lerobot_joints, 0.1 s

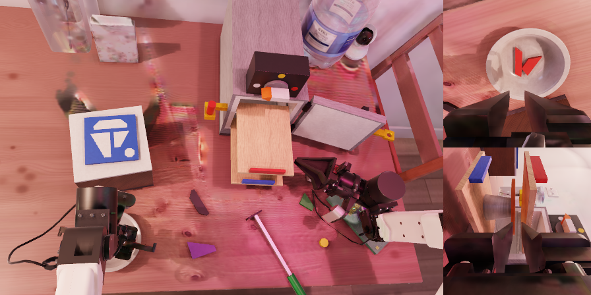R joints 7 122 44 79 -54 -90, 419 -107 119, 47 88 1, -1 0 100, 11. L joints 0 78 54 -51 3 15, 270 295 95, 22 -4 -97, 25 97 1, 18. Camera 147 201 847, 38 -16 -91, -6 -99 15
{"right_j1.pos": 6.8, "right_j2.pos": 121.9, "right_j3.pos": 44.4, "right_j4.pos": 79.2, "right_j5.pos": -54.4, "right_j6.pos": -90.3, "right_grip.pos": 12, "left_j1.pos": 0.3, "left_j2.pos": 78.5, "left_j3.pos": 53.8, "left_j4.pos": -51.4, "left_j5.pos": 2.9, "left_j6.pos": 14.6, "left_grip.pos": 21}

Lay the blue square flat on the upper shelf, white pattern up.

{"right_j1.pos": 5.5, "right_j2.pos": 121.1, "right_j3.pos": 43.1, "right_j4.pos": 79.1, "right_j5.pos": -55.8, "right_j6.pos": -90.1, "right_grip.pos": 12, "left_j1.pos": 0.5, "left_j2.pos": 77.9, "left_j3.pos": 53.7, "left_j4.pos": -51.3, "left_j5.pos": 3.9, "left_j6.pos": 14.6, "left_grip.pos": 20}
